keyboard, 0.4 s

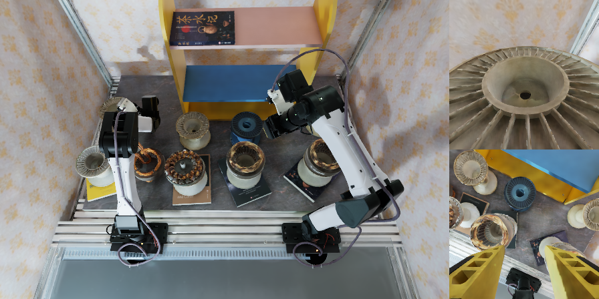R 163 667 448, -16 92 35, 90 0 43, 56. L -462 897 664, -90 28 33, 35 0 94, 73. Camera 949, -1 87 48, 100 1 0

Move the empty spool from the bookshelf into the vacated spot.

R> x1 L> a1 f3 i1 z20
